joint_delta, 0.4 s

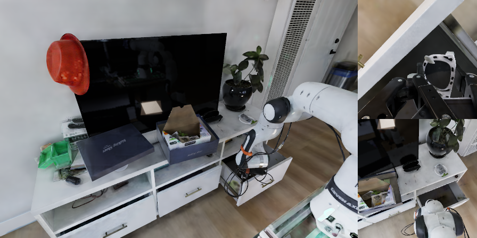R joints -17 92 -2 -85 9 182 19, 469 -194 239, 4 -4 -100, 69 72 0, 42. Camera -40 615 1229, 74 -40 -53, -47 -88 1

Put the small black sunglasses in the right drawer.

R494516502527490488511461
